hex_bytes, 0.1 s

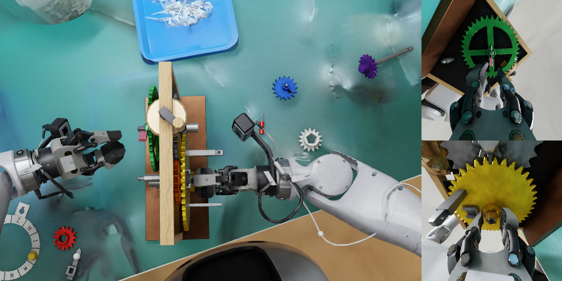R -27 821 70, -100 0 -2, 0 100 1, 36. L -175 796 143, 91 22 34, -9 -72 69, 17. Camera 946, 0 98 18, 100 0 0

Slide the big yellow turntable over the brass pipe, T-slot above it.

801800814800800800FFF800800800800800800DC3
